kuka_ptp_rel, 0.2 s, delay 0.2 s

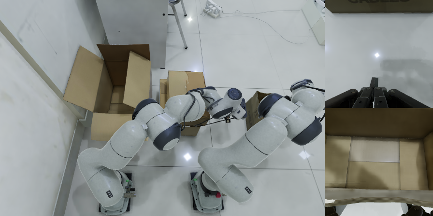R joints -48 41 -11 -90 22 113 -154, 381 -750 80, 5 35 -94, 100 -9 2, 88. L joints -53 47 -9 -83 9 142 28, 391 -425 89, 10 -21 -97, -99 4 -11, 1. Camera -116 20 1165, 47 -3 -88, -2 -100 2

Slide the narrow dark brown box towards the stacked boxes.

R: PTP_REL {A1 0.56, A2 -2.45, A3 1.16, A4 -4.15, A5 -0.41, A6 2.02, A7 0.27}
L: GRIP(0.4)
